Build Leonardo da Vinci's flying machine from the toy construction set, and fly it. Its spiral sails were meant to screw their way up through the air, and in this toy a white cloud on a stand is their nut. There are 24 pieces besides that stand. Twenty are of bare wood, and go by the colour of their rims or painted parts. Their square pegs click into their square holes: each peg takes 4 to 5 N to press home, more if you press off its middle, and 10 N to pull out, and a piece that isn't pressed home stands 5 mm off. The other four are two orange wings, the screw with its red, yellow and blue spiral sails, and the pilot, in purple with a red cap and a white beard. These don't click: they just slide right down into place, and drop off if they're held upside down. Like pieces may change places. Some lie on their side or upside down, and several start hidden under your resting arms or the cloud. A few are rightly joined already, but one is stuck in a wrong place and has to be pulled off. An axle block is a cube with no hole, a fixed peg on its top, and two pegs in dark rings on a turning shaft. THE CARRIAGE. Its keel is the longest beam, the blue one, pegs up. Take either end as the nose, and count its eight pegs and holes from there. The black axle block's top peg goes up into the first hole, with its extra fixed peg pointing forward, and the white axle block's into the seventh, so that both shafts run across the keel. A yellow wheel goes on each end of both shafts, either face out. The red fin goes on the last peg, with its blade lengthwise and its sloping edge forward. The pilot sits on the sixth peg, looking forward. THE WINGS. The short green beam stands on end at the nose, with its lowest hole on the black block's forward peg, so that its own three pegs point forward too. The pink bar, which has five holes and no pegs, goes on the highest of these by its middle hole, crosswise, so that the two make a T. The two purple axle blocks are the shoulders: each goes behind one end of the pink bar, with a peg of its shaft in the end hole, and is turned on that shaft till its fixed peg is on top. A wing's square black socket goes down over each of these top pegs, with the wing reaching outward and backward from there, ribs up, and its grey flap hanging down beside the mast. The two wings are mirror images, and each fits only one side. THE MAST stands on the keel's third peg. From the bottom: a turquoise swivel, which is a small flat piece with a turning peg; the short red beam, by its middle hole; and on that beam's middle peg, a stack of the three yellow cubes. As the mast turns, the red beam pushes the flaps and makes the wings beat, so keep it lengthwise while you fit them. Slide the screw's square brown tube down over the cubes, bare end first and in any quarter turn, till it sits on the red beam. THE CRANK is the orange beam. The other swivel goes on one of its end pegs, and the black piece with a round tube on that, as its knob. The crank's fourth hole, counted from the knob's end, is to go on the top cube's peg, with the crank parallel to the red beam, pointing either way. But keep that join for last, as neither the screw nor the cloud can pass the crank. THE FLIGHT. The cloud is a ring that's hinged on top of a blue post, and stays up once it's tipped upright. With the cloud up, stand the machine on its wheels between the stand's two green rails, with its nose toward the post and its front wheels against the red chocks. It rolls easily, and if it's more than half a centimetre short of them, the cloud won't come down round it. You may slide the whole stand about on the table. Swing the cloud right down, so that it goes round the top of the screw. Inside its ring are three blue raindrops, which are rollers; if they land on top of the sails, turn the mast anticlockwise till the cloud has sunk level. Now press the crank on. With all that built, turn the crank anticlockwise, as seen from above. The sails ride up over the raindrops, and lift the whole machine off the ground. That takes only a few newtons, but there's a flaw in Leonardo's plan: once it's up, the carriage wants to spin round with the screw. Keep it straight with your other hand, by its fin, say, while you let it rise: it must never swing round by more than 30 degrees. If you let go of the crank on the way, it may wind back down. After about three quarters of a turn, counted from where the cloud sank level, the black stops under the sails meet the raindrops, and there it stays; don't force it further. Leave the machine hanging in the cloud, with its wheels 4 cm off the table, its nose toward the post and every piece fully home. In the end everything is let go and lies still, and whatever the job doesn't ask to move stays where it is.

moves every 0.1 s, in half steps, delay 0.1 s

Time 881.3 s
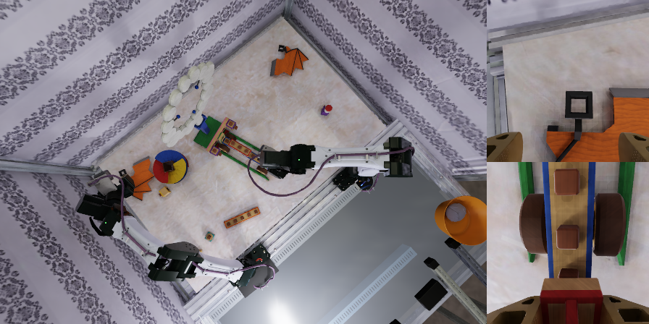C583 R529718269483598497551512585031 L370716257467570563589500547058

R498504499
R498504499
R498504499
R498504499
R498504499
R500504497
R500504497
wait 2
R501506498
R502508501500500497490
